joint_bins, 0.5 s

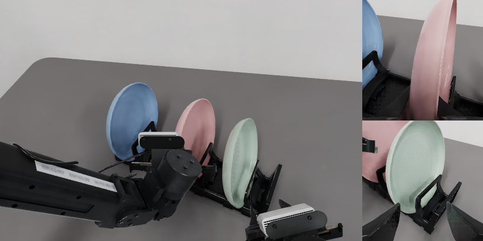R joints 59 41 15 0 38 10, 227 -150 150, 89 26 -38, 32 -94 12, 51. L joints -55 101 49 22 -47 -30, 359 32 125, 93 -3 -38, 2 -99 12, 10. Camera -45 -35 632, 69 10 -71, 15 -99 0

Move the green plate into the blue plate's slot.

128 128 128 128 128 128 152 128 128 128 128 128 128 0
